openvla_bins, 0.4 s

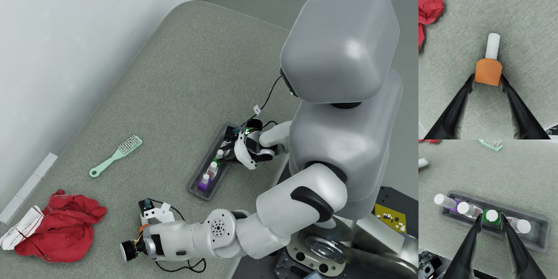R 31 38 1223, -77 18 61, 17 -87 47, 26. L -150 233 1151, -33 10 94, 90 -26 35, 37. Camera 1131, 0 -50 -86

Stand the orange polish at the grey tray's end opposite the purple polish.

131 119 110 116 132 124 163 136 104 103 136 118 130 0
